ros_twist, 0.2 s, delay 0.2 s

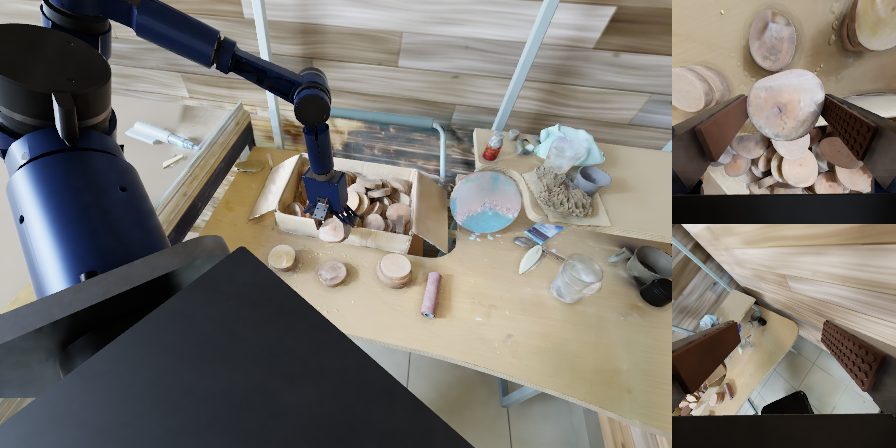R 325 -510 480, 77 -1 -64, -35 -85 -40, 75. L 374 376 102, 6 -9 -99, -28 95 -11, 69. Base. Head 42 50. Camera 8 42 720, 48 43 -77, 67 -74 0

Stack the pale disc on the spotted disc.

right_twist: {linear: {x: 0.000, y: 0.000, z: 0.000}, angular: {x: 0.00, y: 0.00, z: 0.00}}
right_gripper: {position: 0.075}
left_twist: {linear: {x: -0.098, y: -0.083, z: -0.104}, angular: {x: 0.00, y: 0.81, z: -0.15}}
left_gripper: {position: 0.054}
cmd_vel: {linear: {x: 0.000, y: 0.000}, angular: {z: 0.00}}
head: {pan: 0.00, tilt: 0.00}
